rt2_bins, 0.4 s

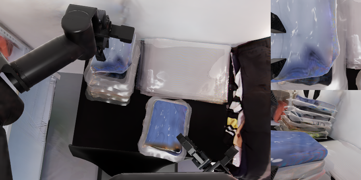R 214 -145 142, 72 62 -31, -4 -41 -91, 103. L 517 195 235, -1 0 -100, -99 11 1, 50. Camera 169 37 1044, 24 2 -97, 8 -100 0

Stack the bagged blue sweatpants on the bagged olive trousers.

0 120 110 175 128 128 128 0 128 128 128 128 128 128 132
